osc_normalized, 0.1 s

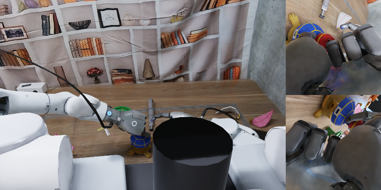R 488 -61 116, -27 89 -37, -95 -17 26, 96, tips -46 -118 228, -46 -234 226, -7 -148 128, 12 -151 122, 32 -151 116. L 505 12 94, 63 -23 -75, -22 -97 11, 28, tips -40 151 230, -43 190 232, -12 147 136, 10 149 133, 29 151 125. Camera -204 71 813, 80 -8 -59, -10 -99 0

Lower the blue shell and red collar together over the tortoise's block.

[0.000, 0.000, 0.000, 0.000, 0.000, 0.000, -1.00, 0.000, 0.000, 0.000, 0.000, 0.000, 0.000, 0.000, 0.000, 0.000, 0.000, 0.000, 0.000, 0.000, 0.000, 0.000, 0.007, 0.000, -0.006, 0.000, 0.000, 0.000, 1.00, 0.000, 0.000, 0.000, 0.000, 0.000, 0.000, 0.000, 0.000, 0.000, 0.000, 0.000, 0.000, 0.000, 0.000, 0.000]
